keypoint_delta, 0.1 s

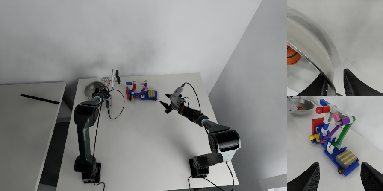R 128 849 554, -64 39 66, 64 -22 74, 56. L -364 992 647, -51 80 33, 3 40 -92, 24. Camera 1029, 0 82 57, 100 1 0

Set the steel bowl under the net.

R500500500497500497503499504 L500498501501502498501498506
